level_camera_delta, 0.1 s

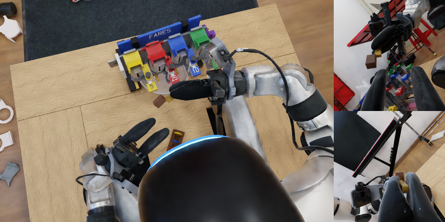R 19 478 146, -99 2 -14, -7 78 63, 6. L -22 521 83, 76 -27 59, 58 68 -44, 29. Camera 942, 0 97 22, 100 0 0

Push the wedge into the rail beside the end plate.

R500493495496497501494 L500500500500500500502
